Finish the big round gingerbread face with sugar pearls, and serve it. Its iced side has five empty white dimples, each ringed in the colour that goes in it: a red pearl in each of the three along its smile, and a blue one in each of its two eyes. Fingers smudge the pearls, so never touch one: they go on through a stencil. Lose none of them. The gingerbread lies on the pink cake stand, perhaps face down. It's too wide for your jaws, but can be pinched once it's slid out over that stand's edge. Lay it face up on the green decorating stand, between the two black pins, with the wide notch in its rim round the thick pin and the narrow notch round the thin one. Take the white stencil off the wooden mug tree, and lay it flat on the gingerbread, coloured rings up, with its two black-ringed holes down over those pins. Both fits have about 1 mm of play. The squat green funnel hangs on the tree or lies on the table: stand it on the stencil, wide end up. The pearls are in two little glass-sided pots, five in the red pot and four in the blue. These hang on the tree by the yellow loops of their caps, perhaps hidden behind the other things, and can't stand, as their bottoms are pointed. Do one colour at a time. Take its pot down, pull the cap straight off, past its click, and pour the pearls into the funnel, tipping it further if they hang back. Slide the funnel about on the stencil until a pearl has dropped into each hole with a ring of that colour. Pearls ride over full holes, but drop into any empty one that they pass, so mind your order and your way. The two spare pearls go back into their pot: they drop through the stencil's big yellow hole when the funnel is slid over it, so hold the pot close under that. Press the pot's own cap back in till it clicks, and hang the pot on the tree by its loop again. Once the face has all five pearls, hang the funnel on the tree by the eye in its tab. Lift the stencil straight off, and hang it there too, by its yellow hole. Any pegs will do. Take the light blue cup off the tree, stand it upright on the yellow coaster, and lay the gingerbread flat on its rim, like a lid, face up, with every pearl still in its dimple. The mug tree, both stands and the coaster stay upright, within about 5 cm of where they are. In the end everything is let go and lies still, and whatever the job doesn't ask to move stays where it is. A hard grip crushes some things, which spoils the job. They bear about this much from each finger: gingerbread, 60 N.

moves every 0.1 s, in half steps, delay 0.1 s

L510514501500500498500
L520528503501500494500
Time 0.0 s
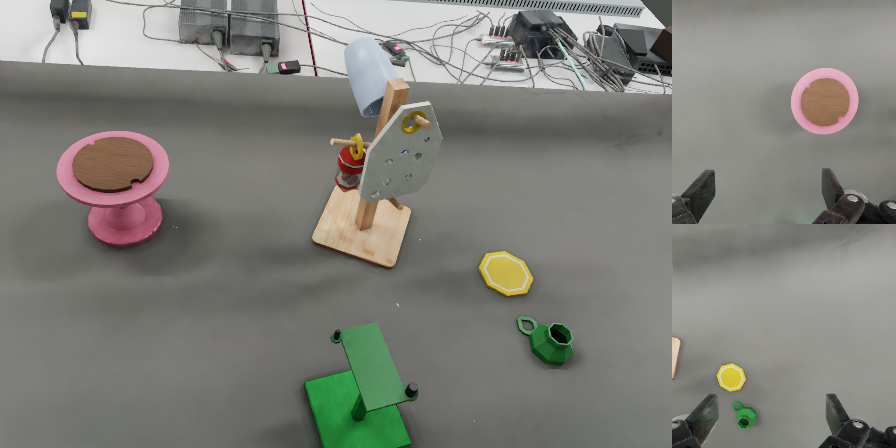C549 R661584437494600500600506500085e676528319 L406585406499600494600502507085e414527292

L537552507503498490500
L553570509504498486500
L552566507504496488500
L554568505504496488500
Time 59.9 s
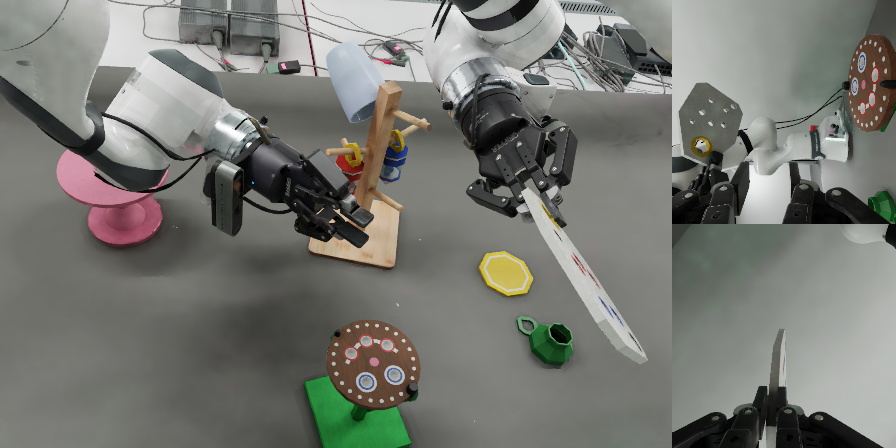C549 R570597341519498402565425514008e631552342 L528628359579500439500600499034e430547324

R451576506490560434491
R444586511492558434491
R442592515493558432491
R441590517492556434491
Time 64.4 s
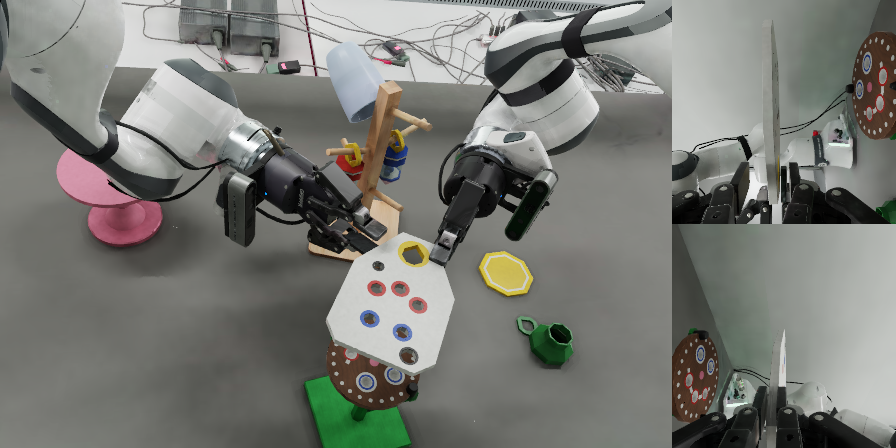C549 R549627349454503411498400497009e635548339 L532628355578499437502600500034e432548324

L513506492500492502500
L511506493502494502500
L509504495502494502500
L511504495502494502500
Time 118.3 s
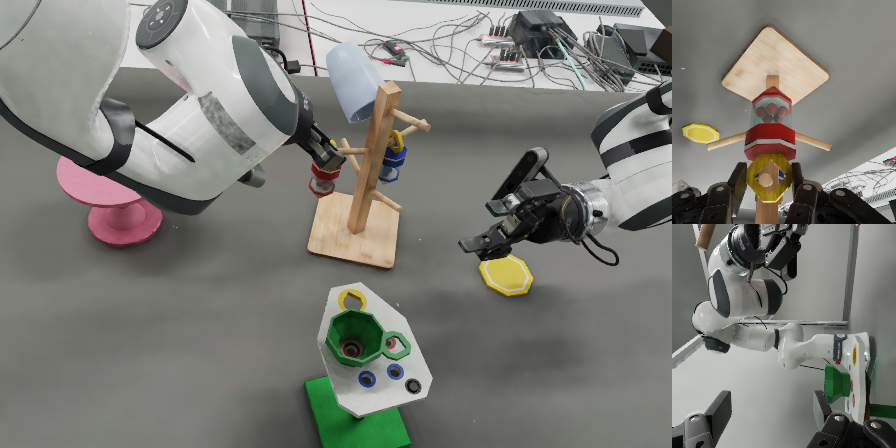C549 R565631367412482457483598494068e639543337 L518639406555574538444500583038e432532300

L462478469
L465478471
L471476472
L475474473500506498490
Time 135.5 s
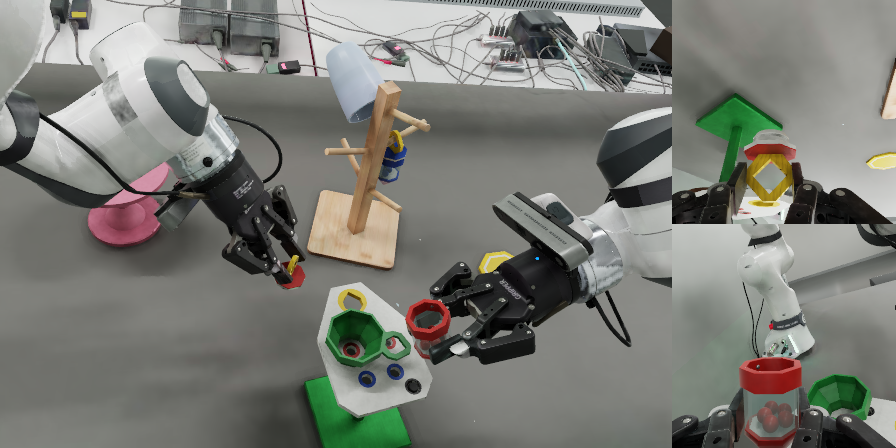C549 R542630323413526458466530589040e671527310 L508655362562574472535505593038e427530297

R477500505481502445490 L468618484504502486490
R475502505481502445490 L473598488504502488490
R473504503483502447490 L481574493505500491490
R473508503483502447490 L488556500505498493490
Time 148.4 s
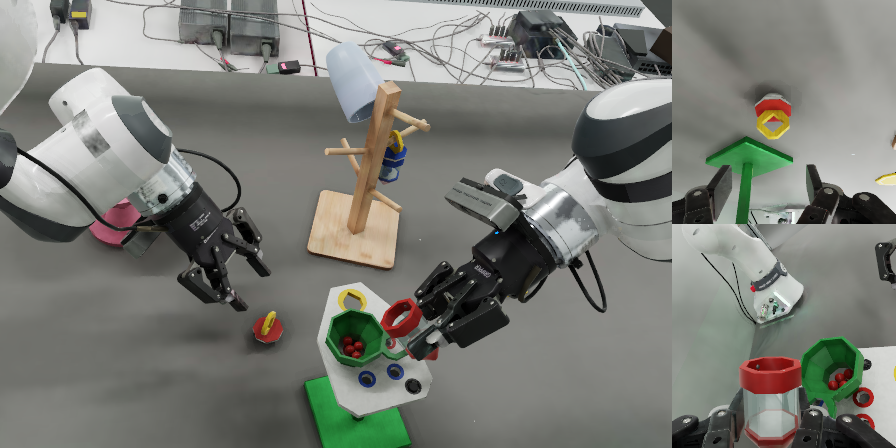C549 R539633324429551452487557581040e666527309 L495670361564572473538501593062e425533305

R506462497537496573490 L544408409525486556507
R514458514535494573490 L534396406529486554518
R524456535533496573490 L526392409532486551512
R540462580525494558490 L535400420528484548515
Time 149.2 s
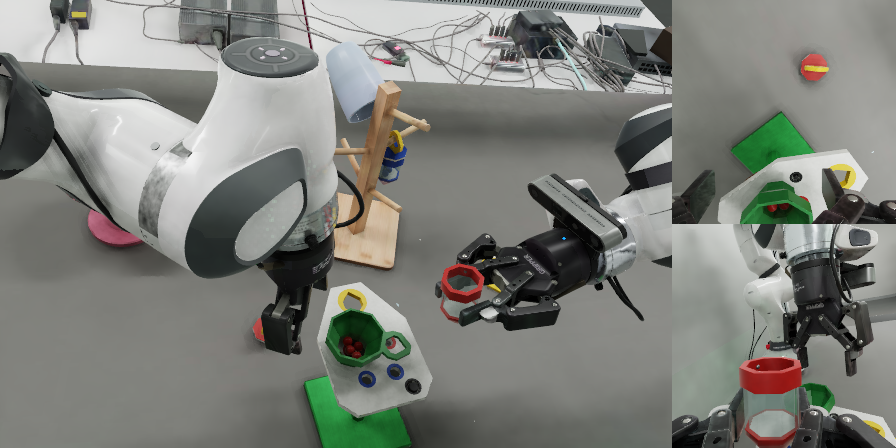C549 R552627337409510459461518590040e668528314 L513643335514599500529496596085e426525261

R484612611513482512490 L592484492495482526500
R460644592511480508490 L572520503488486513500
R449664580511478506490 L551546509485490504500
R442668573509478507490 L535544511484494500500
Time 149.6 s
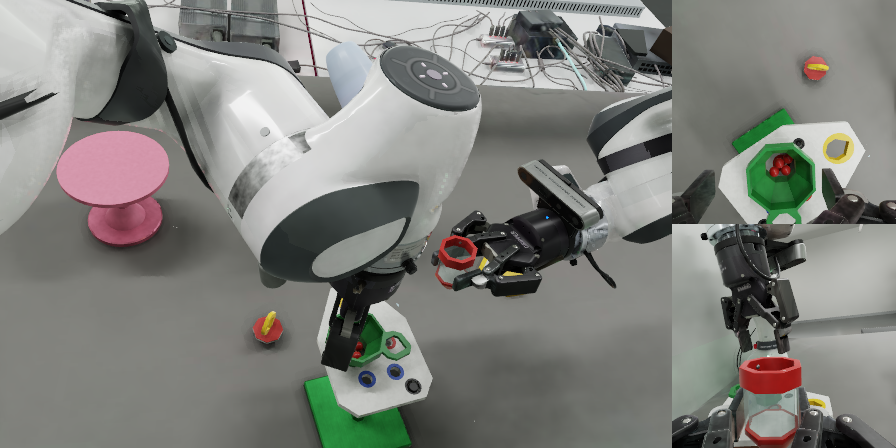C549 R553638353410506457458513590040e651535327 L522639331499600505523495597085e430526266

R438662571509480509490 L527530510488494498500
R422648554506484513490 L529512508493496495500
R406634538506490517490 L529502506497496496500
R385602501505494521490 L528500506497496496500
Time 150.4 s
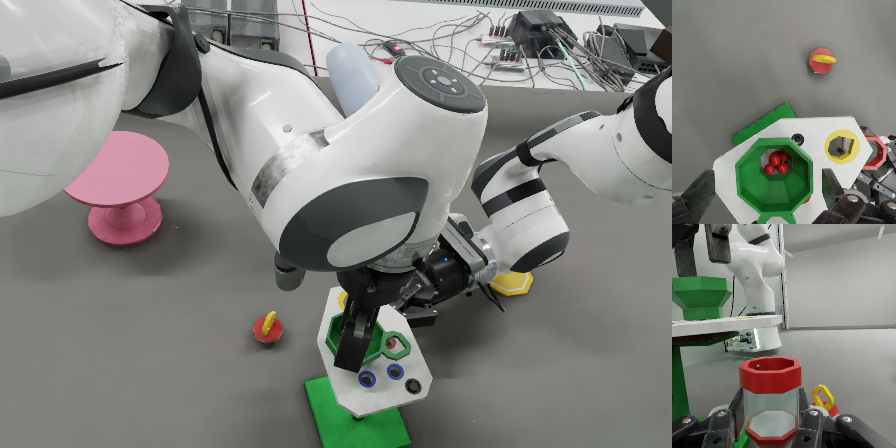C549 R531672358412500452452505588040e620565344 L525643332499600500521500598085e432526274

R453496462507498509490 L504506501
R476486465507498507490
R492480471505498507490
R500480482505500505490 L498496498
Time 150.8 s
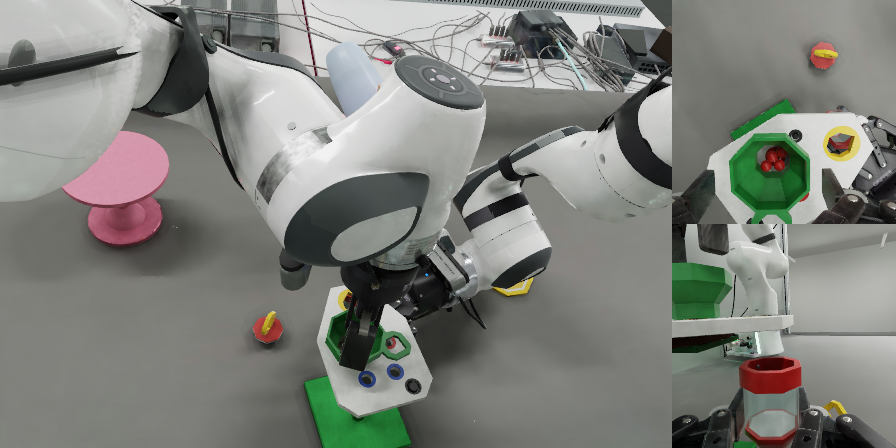C549 R524672351412498452452503587040e616566341 L527644333500600499520501598085e433527277

R501482490505502505490e498488482 L496496499
R501484494505502505490e498490486 L496496499
R499488494503500504490 L496496501
R497488492503500506490 L496496501
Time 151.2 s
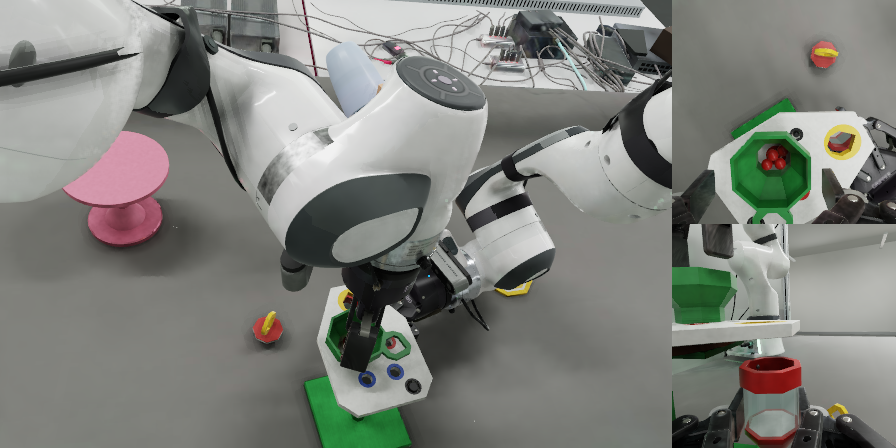C549 R524670350412498452452502588040e617565339 L527644332500600499520501598085e433527277

R495490493503500506490 L496496501
R497492496 L496496501
R498494498 L496496501
L496496501
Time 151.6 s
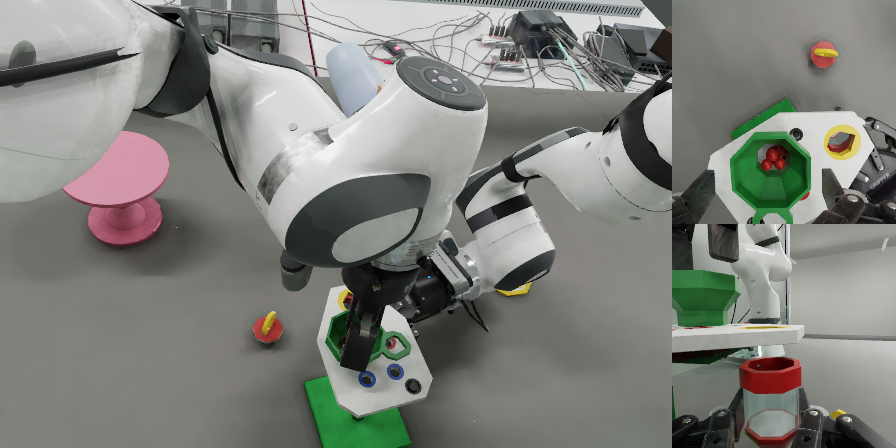C549 R524669349412497452452500588040e616565339 L527644332500600499520501598085e433527277

L496496499
L496498499
L494498499
L494498499
L494500499
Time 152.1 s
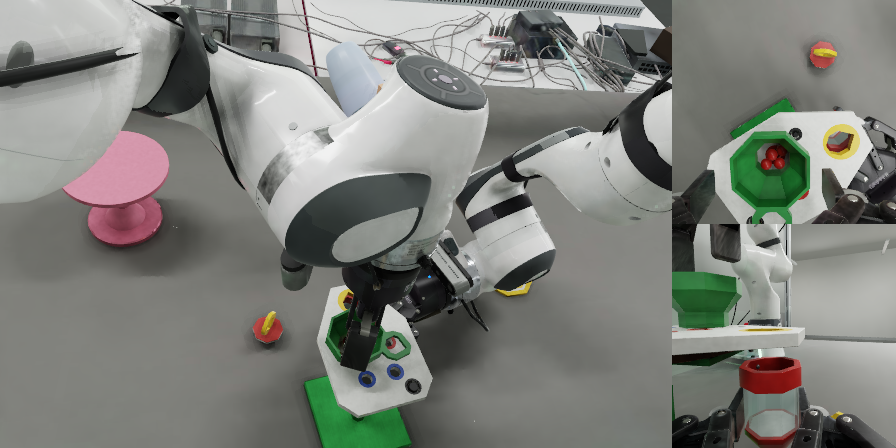C549 R524669349412497452452499588040e616565338 L527644333500600499520501598085e433526277

L494500499
L494502497
L494504497
L494504497
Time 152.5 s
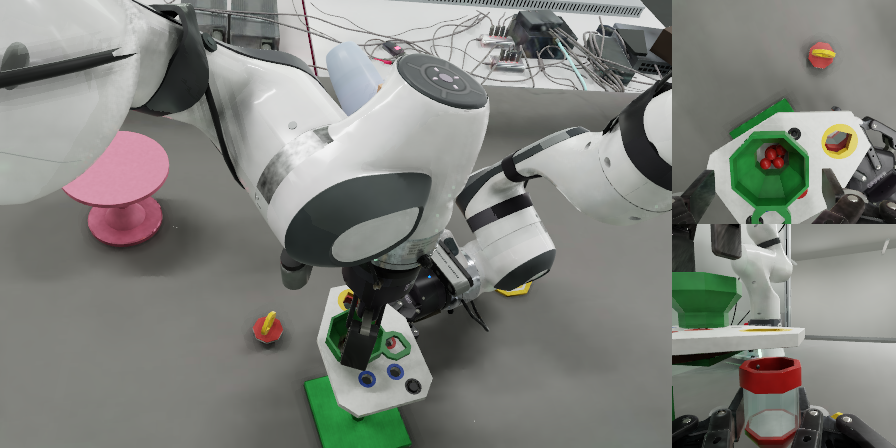C549 R524669349412497452452499588040e616565338 L527643333500600500520500598085e433526276

L496502497
hold
hold
hold
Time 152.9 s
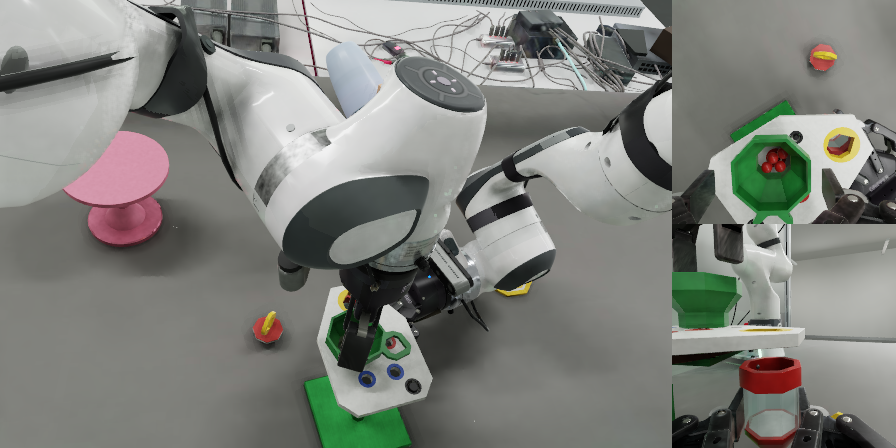C549 R524669349412497452452499588040e616565338 L526644333500600500520500598085e432526276

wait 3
R500500498 L502502498
R500498498 L502504498
L502504498
R500496498e488502480 L502504498
R500496498e485502476 L504504499
R501498496 L504506499
R499500496 L504506499
L506506499
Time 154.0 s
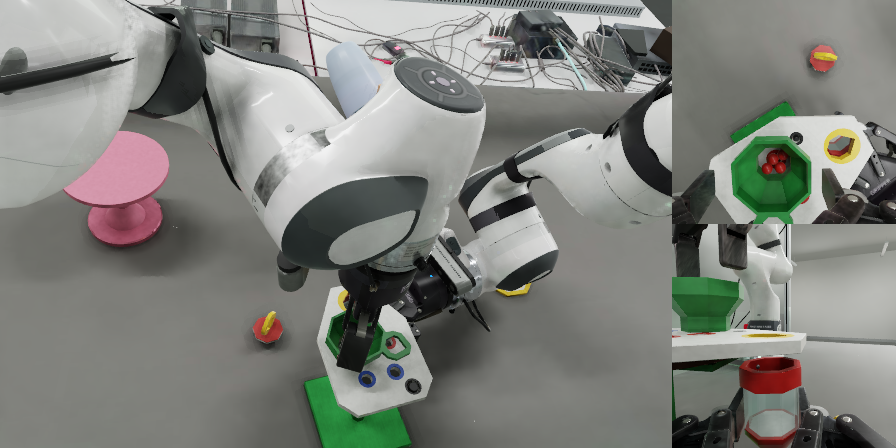C549 R524668349412496452452498588040e615564336 L526644332500600500520500598085e432526276

R500500500 L506508499
Re486508482 L506508499
R500500502e483508478 L506508501
R500502498 L508508501
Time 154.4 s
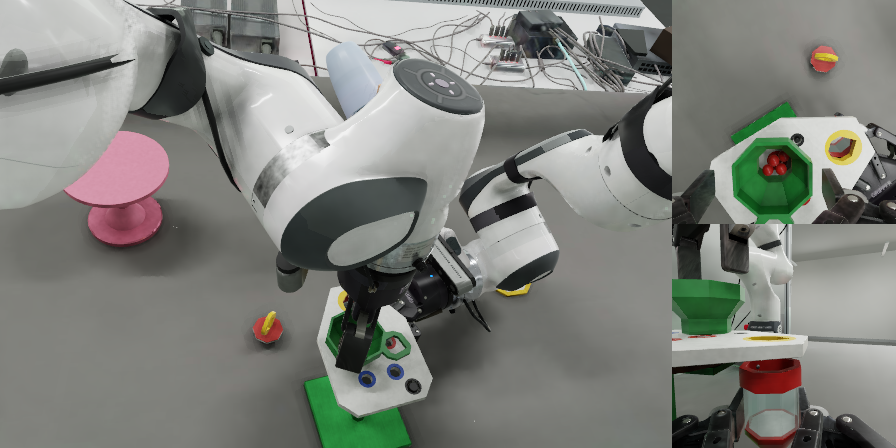C549 R524667349412496452452498588040e614564334 L525644332499600499520501598085e432526276

R497506496 L508508501
R498506498 L510510501
R500506502 L510510501
R501506506e482514482 L510510501
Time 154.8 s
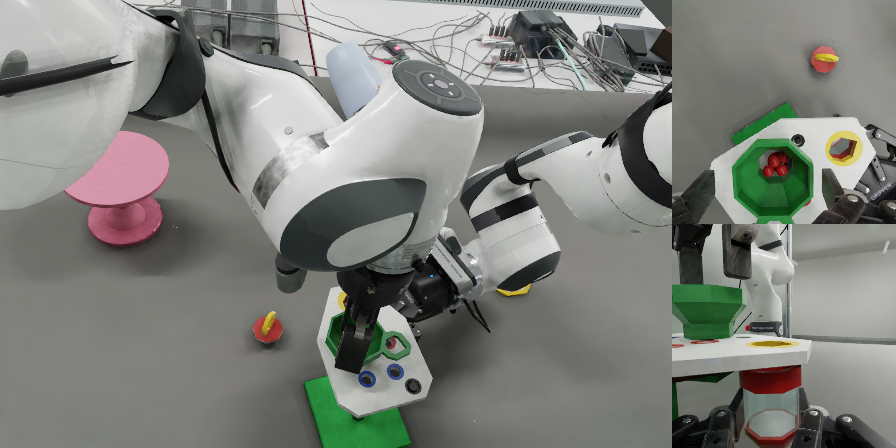C549 R524667348412497452452499588040e613564331 L525645332499600499520501598085e432526276

R501504504e479514477 L510510501
R500506502 L510512501
R498508498 L508512501
R498506498 L508512501
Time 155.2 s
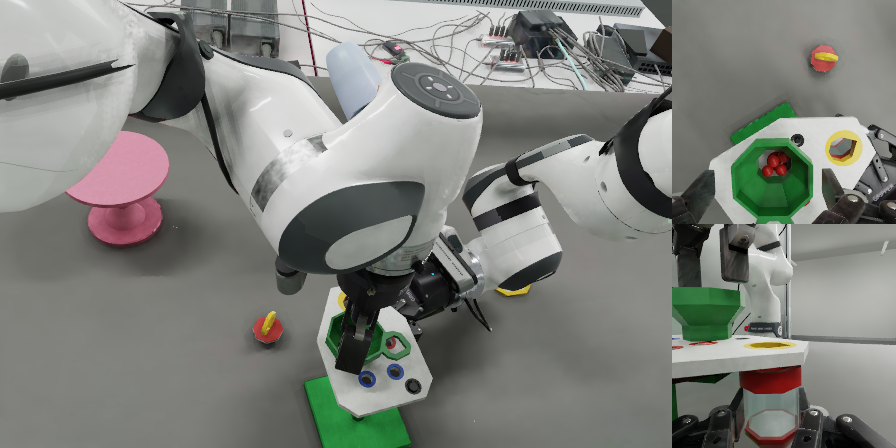C549 R524666349412497452452499588040e612564329 L526645332500600500520500598085e432526276

Re486512484 L508512501
R499498506e484512480 L508510501
L508510501
L508512501
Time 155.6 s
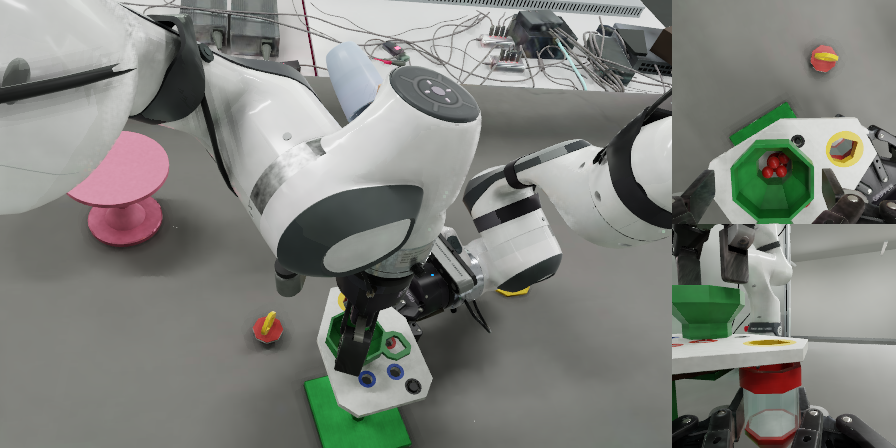C549 R524667349412496452452500588040e610566327 L525645332500600500520500598085e433526276

L508512501
Re488510482 L508510501
R499498504e487512478 L506506501
L506504501
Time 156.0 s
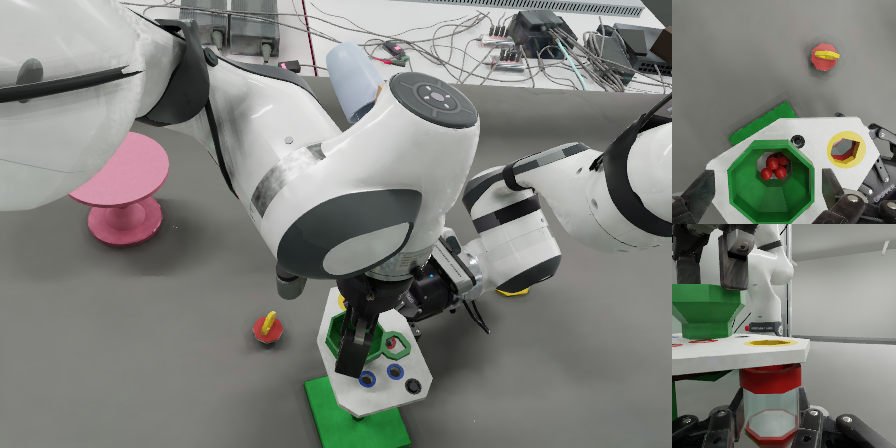C549 R524666348412496452452499588040e609567325 L526647332500600500520500598085e433527278

R503504496 L504502501
R502502498 L504502501
Re488510482 L504502501
R501498504e490510483 L504502501500500502460
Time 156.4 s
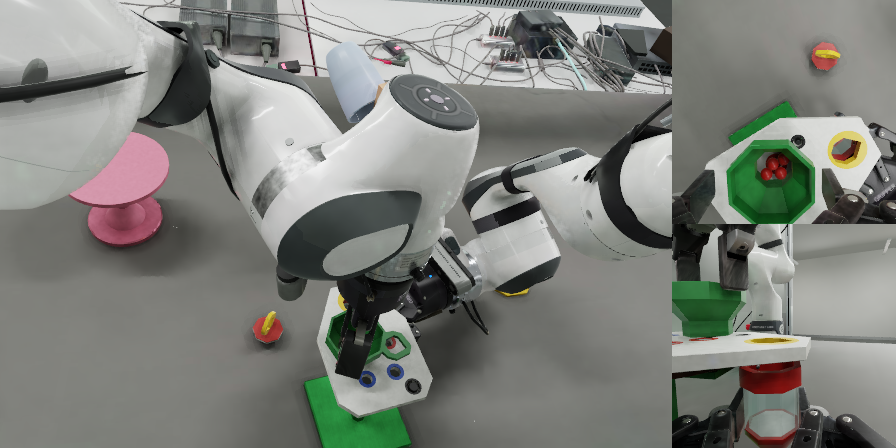C549 R524667348413497451451499587040e607568323 L526648332500600500520500598085e433527278

L504502501500500502460
R503502496 L504500501498500500460
R503500496 L504498501498500500460
L504498501498500500460
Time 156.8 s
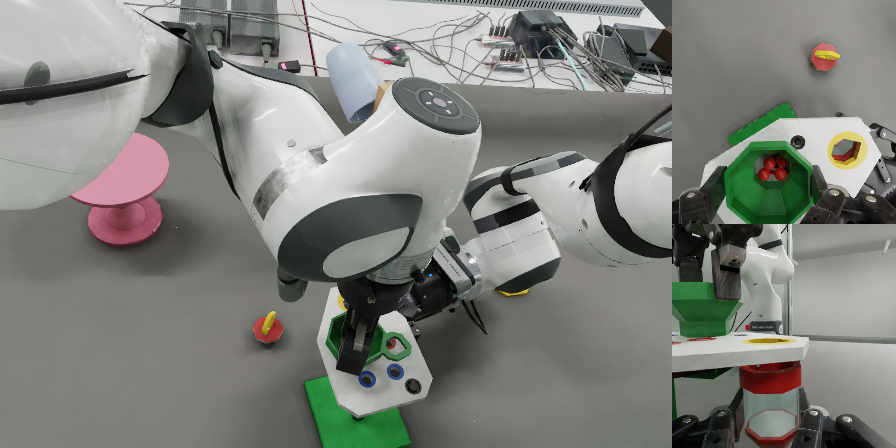C549 R524667348413497451451499587040e606569321 L526648332499600500520500598068e433527279

R502498502 L504498501498500500460
hold
hold
hold
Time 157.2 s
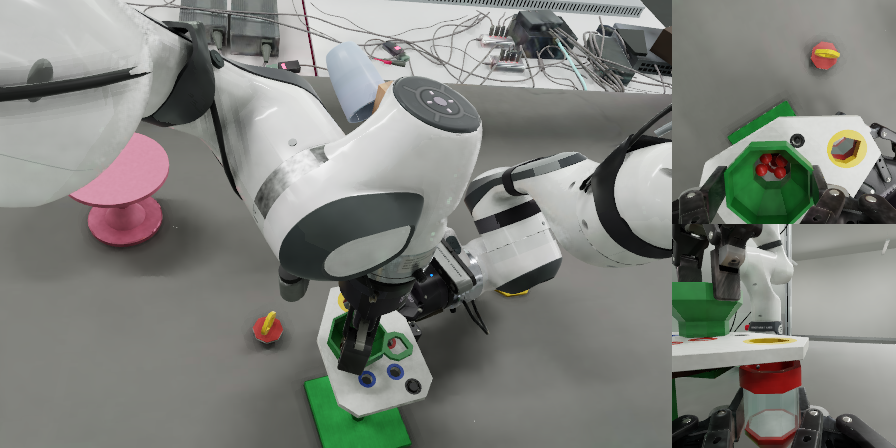C549 R524667349412497452452499588040e606569321 L527648332500600500520500598068e433527279

hold
hold
hold
hold
hold
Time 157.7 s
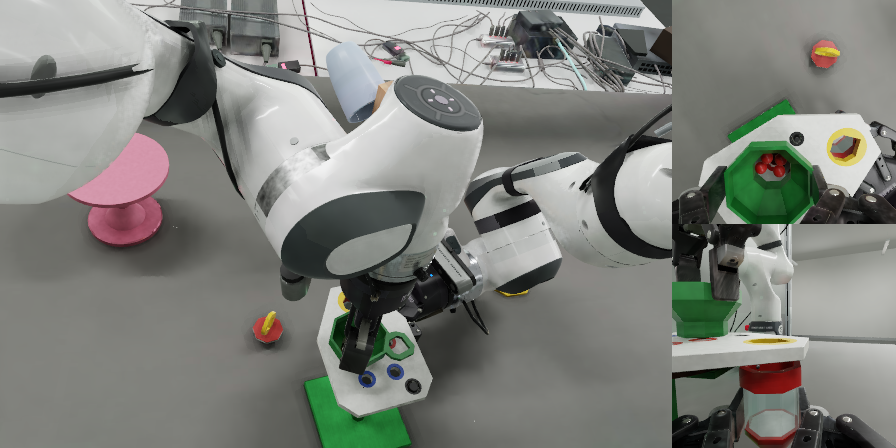C549 R524667348412497452452499588040e606569321 L527648332500600499520501598068e433527280

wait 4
L500500502
L501498504
L501498504
L503498504
L503500504
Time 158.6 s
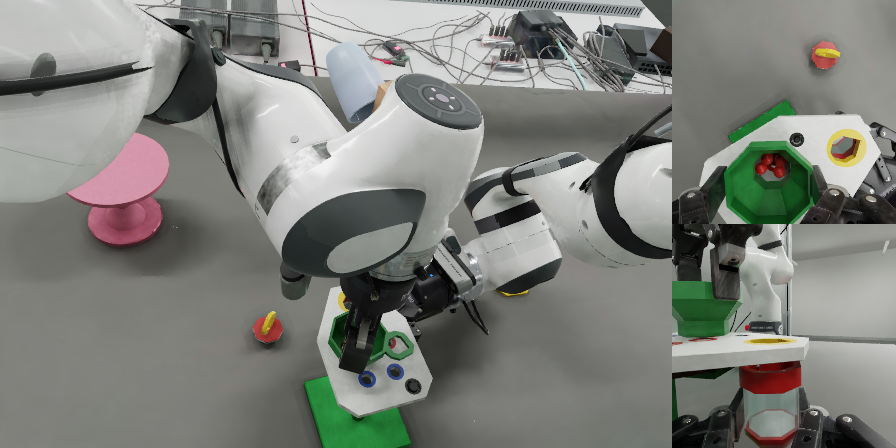C549 R524667348412497452452499588040e606569321 L527647332499600499520501598068e433527280

L503500504
L505502507
L505502507
L505504507
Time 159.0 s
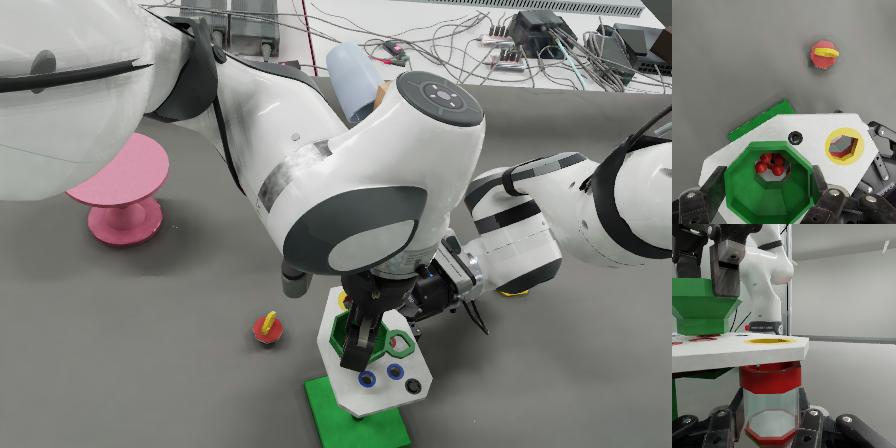C549 R524667348412497452452499588040e606569321 L527647333500600499520501598068e433527280

L505504507
L505504507
L505502507
L505502507
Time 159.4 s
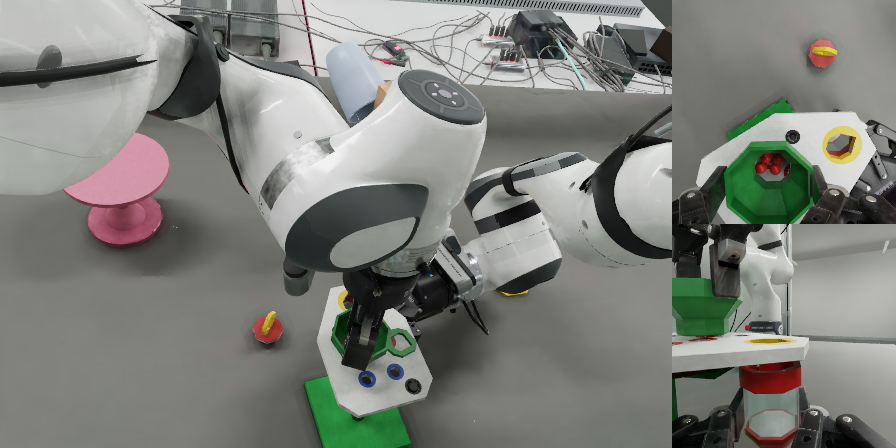C549 R524667348412497452452499588040e606569321 L528647333500600499520501598068e434527281

L505502507
L505502507
L507504507
L507504507
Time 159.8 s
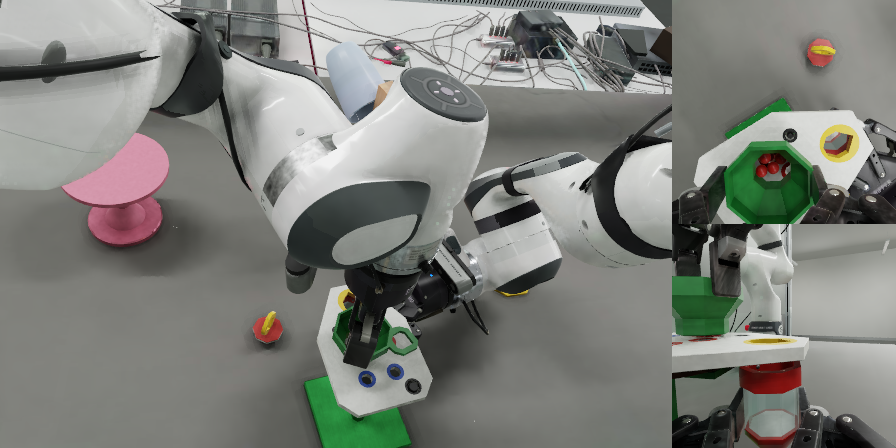C549 R524667348412497452452499588040e606569321 L528647334500600499520501598068e434527282

L507504507
L507504507
L505502507
L505502505
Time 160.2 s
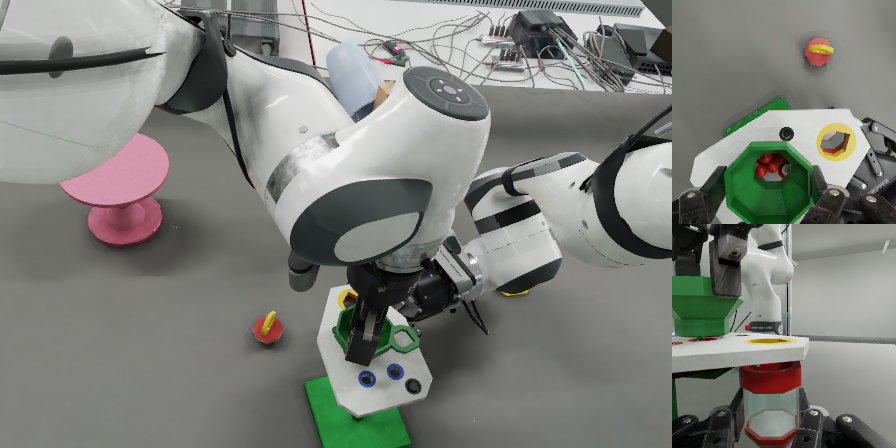C549 R524667348412497452452499588040e606569321 L529647335500600499520501598068e434528283

L505502505
L505502505
L507502505
L507502505
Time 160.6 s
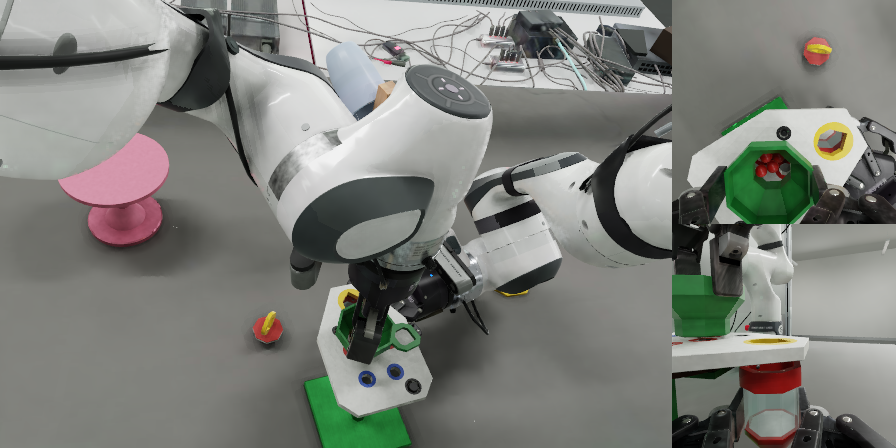C549 R524667348412497452452499588040e606569321 L529647335500600499520501598068e434528283

L507502505
L507502505
L505502505
L506502503
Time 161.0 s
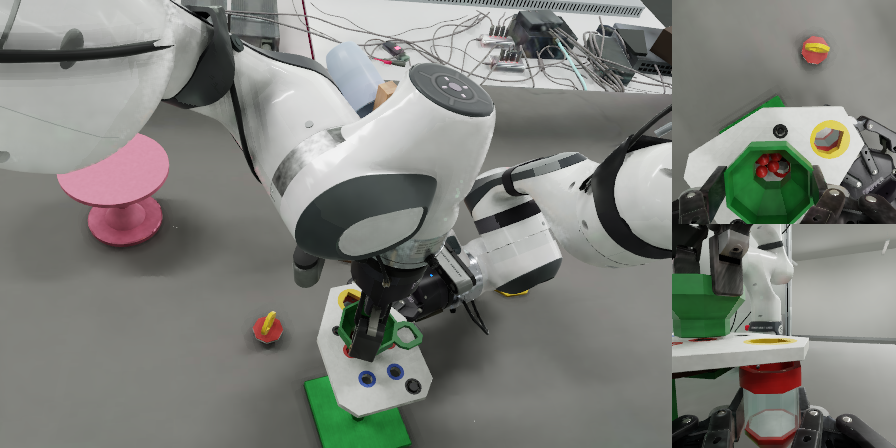C549 R524667348412497452452499588040e606569321 L530647336500600499520501598068e434528285

L506502503
L506502503
L506502503
L508502503
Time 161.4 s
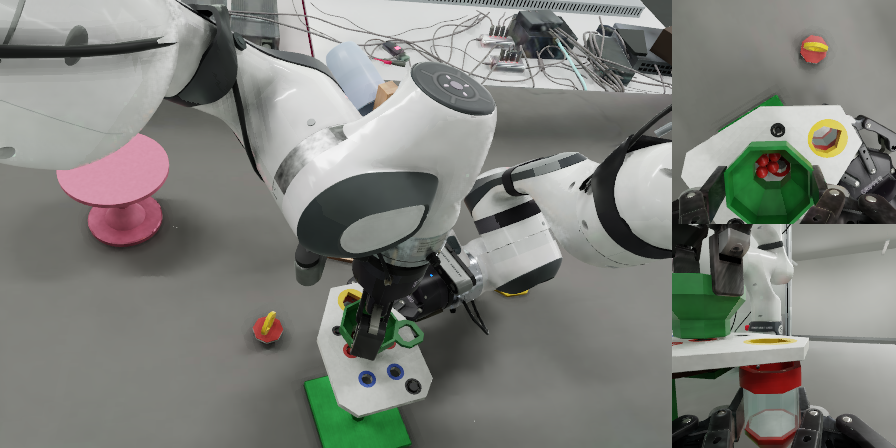C549 R524667348412497452452499588040e606569321 L530647336500600499520501598068e435528285

L507502505
L508502503
L508502503
L506502503
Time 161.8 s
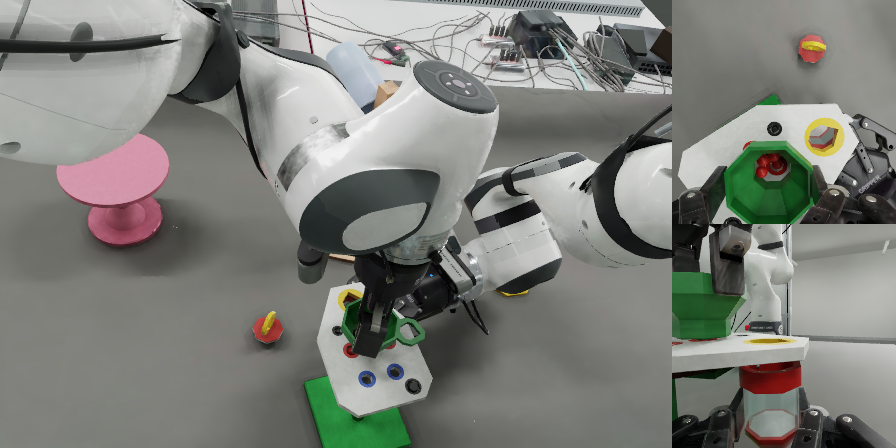C549 R524667348412497452452499588040e606569321 L531647337500600499520501598068e435529286

L506502503
L508502503
L508502503
L508502501
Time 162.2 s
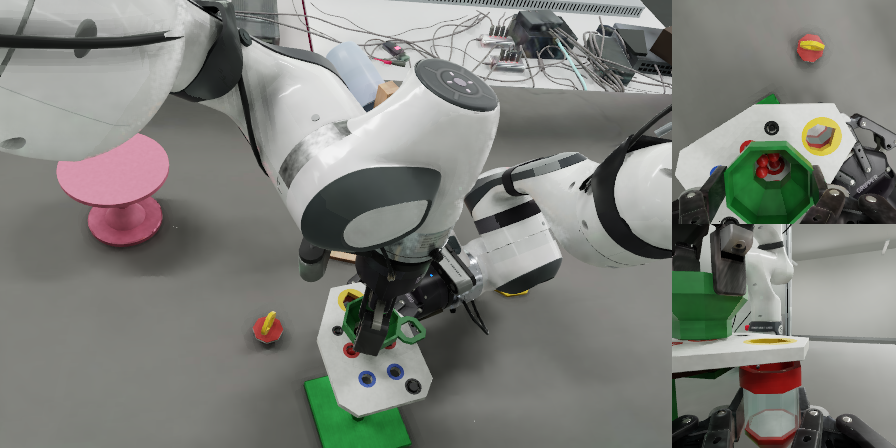C549 R524667348412497452452499588040e606569321 L531647338500600499520501598068e435529287

L508502501
L506502501
L506502499
L504502499
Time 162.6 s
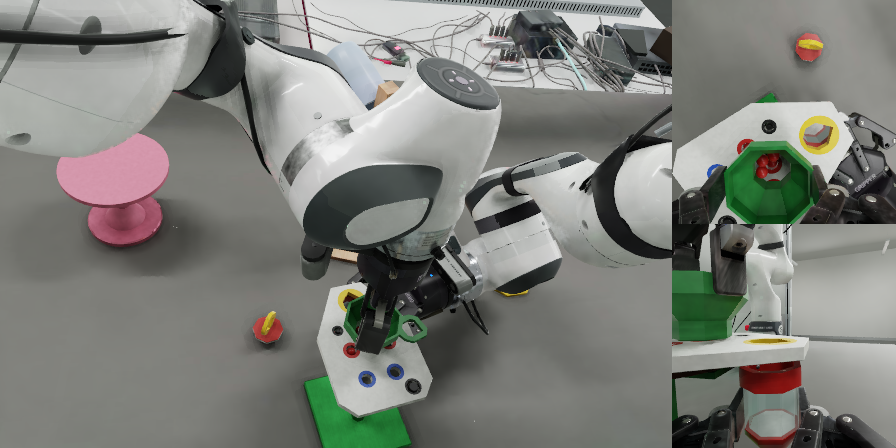C549 R524667348412497452452499588040e606569321 L531647338500600499520501598068e435529288

L504502499
L504500497
L504500499
hold
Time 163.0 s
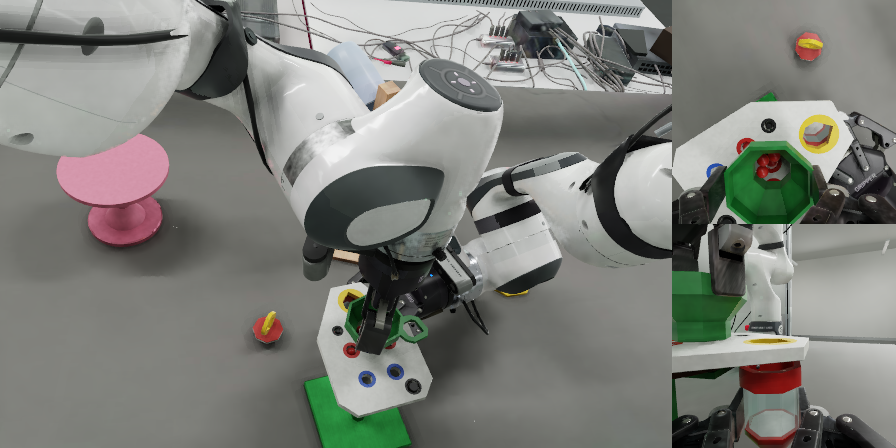C549 R524667348412497452452499588040e606569321 L532648338499600499520501598068e435529288

hold
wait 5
L502500500
L504500503
L504502503
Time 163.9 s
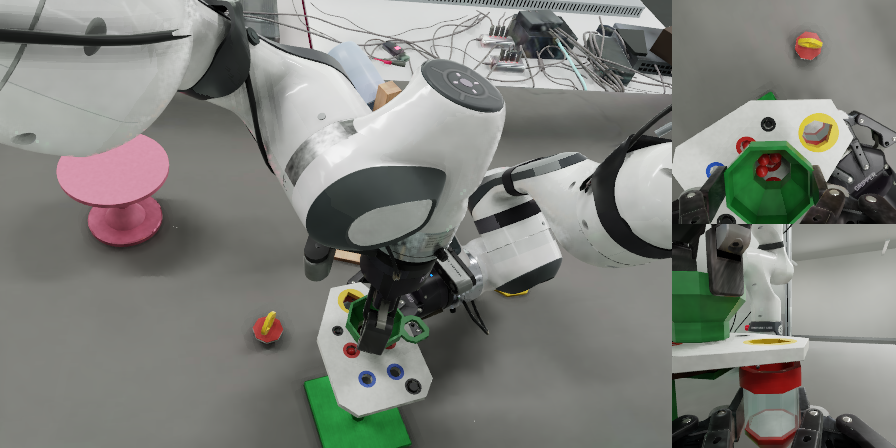C549 R524667348412497452452499588040e606569321 L532648338499600499520501598068e435529289

L506502503
L506502503
L506500501
L506500501
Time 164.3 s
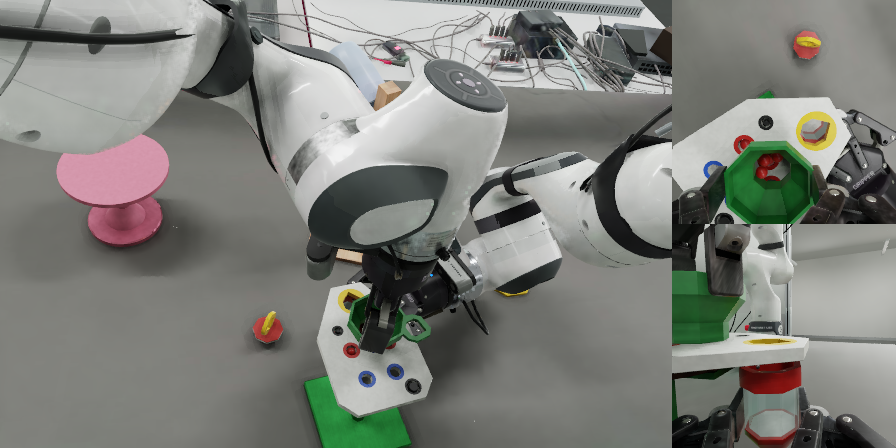C549 R524667348412497452452499588040e606569321 L533648339499600500520501598068e436530289

L506500499
L506500499
L506500499
L506500499
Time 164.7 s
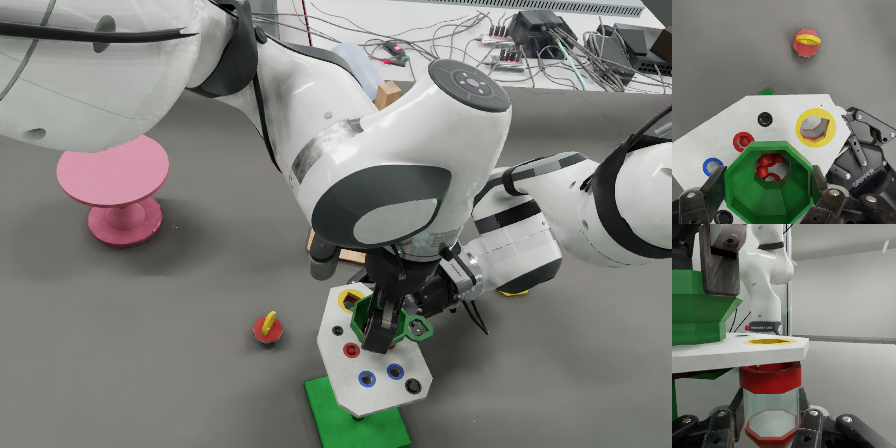C549 R524667348412497452452499588040e606569321 L534648339499600499520501598068e436530290

L504500499
L504500497
L504500497
L506500499
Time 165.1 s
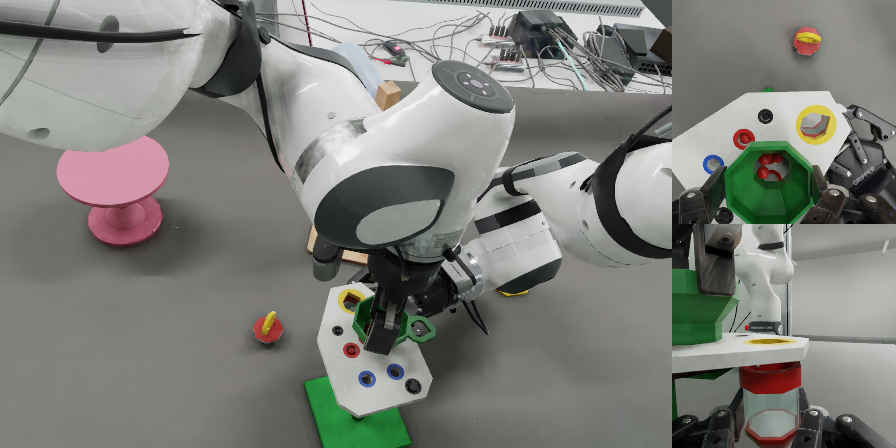C549 R524667348412497452452499588040e606569321 L534648338499600499520501598068e436530291

L506500499
L506500499
L506502499
L506502499
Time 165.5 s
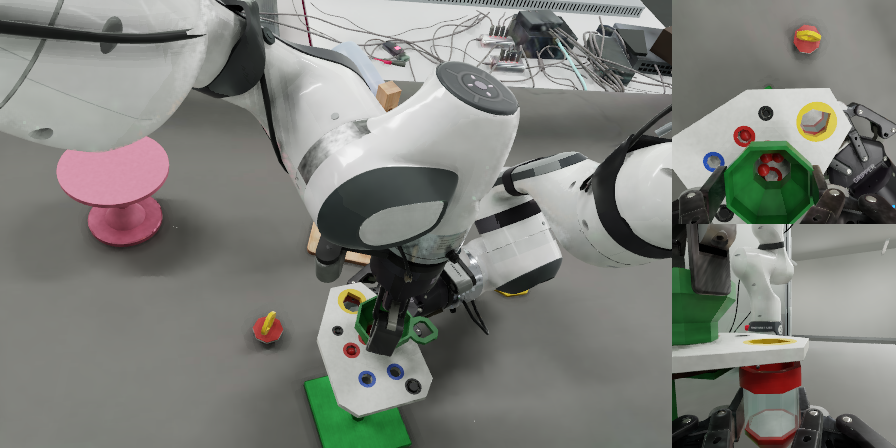C549 R524667348412497452452499588040e606569321 L535648338499600499520501598068e437530291

L506500497
L506500497
L506500497
L506500499
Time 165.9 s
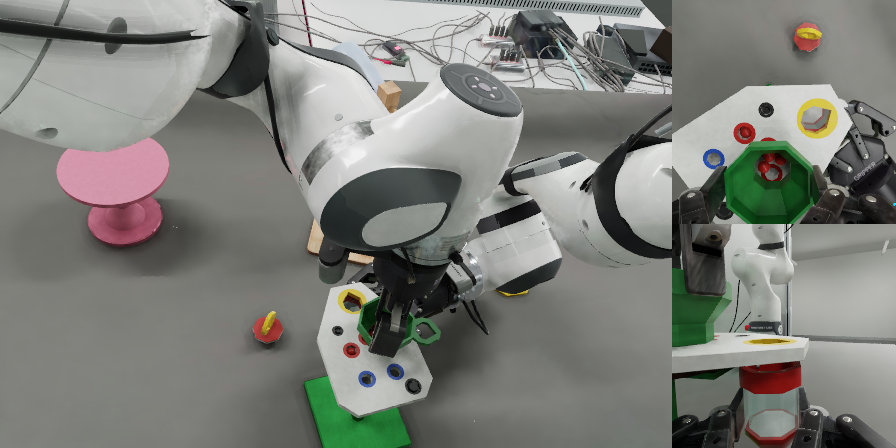C549 R524667348412497452452499588040e606569321 L536648338499600499520501598068e437530292

L506500499
L506500499
L506500499
L506500497
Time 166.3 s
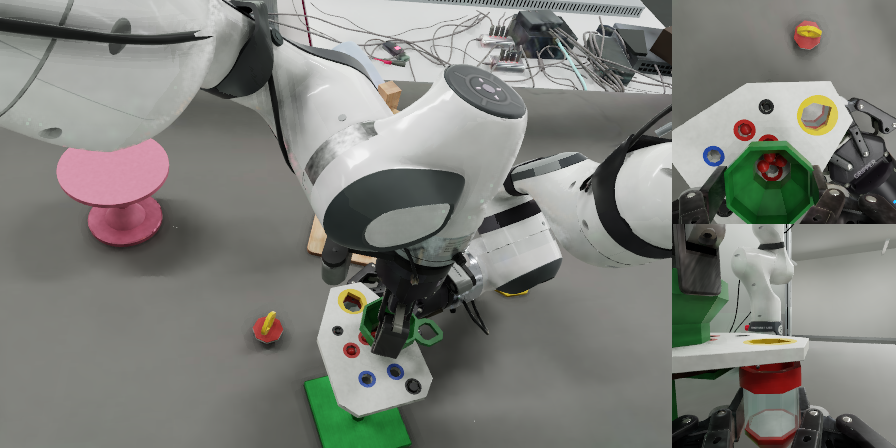C549 R524667348412497452452499588040e606569321 L536648338499600499520501598068e437531292

L506500497
L506500497
L506500499
L506500499
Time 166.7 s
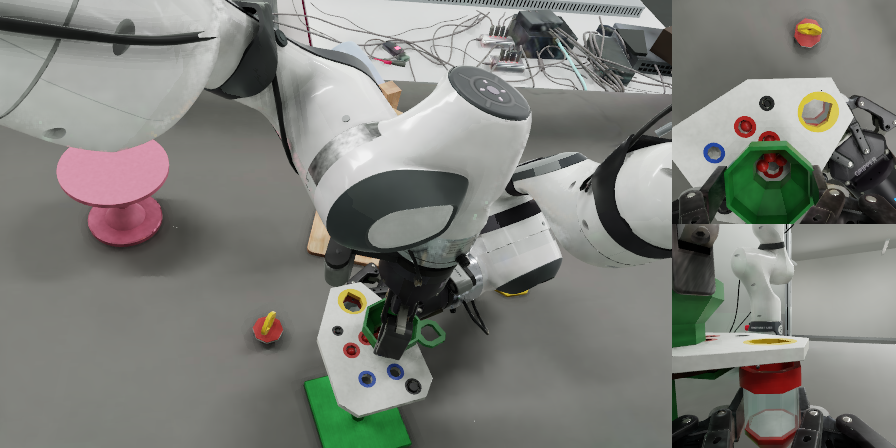C549 R524667348412497452452499588040e606569321 L537648337499600499520501598068e437531292

L506500499
L506500497
L506500497
L506500497
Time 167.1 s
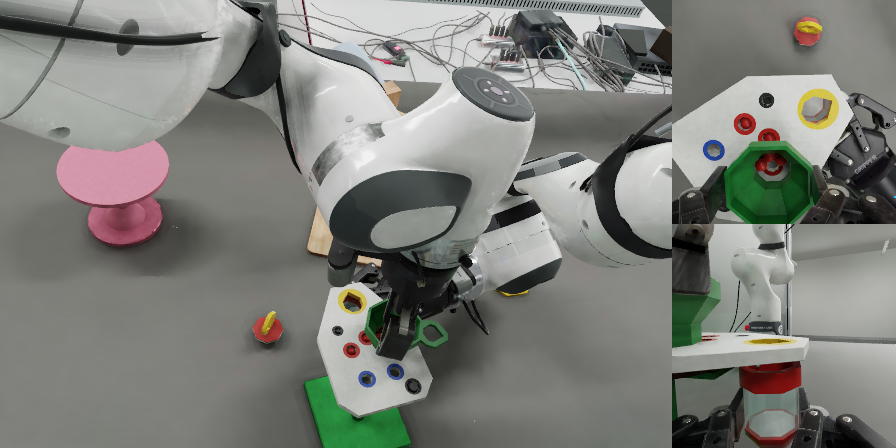C549 R524667348412497452452499588040e606569321 L538648337499600499520501598068e438531293

L506500497
L506500499
L506500499
L506500499
